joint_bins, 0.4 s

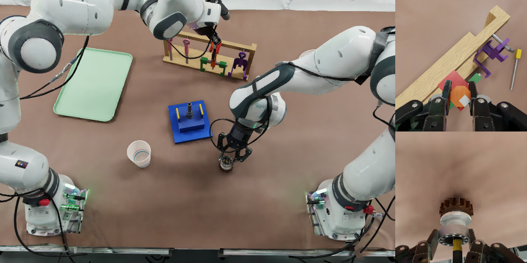R joints 20 16 35 -146 56 142 35, 122 -120 60, -56 34 -76, -51 -86 0, 44. L joints -17 38 -37 -90 28 152 -2, 561 -72 244, 28 -44 -85, -86 -52 -2, 22. Camera -262 6 1100, 44 -1 -90, 1 -100 2

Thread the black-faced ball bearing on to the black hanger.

128 129 127 129 127 126 128 218 128 128 128 128 128 128 128 1
